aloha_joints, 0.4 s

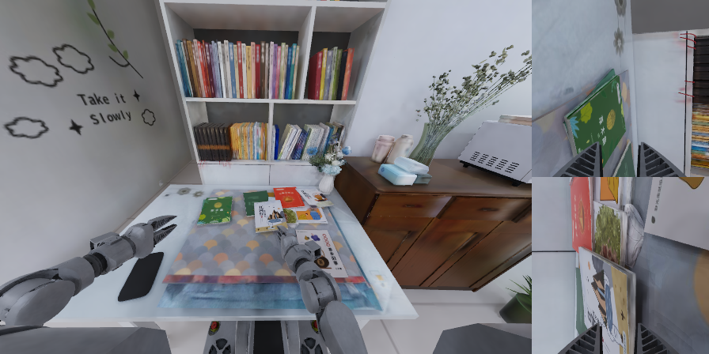R joints -103 4 -14 -121 79 -3 -22, 367 -59 43, 90 21 -38, -37 -8 -93, 27. L joints 102 5 -45 -127 -129 41 41, 316 385 150, 91 -17 -37, 37 -7 93, 30. Base. Camera -120 24 609, 87 -2 -49, -1 -100 2
[1.779, 0.086, -0.784, -2.220, -2.251, 0.711, 0.721, 0.25, -1.794, 0.071, -0.247, -2.112, 1.382, -0.050, -0.382, 0.23, 0.000, 0.000, 0.000]

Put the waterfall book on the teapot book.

[1.779, 0.086, -0.784, -2.220, -2.251, 0.711, 0.721, 0.25, -1.778, 0.072, -0.246, -2.079, 1.390, -0.049, -0.359, 0.24, 0.000, 0.000, 0.000]
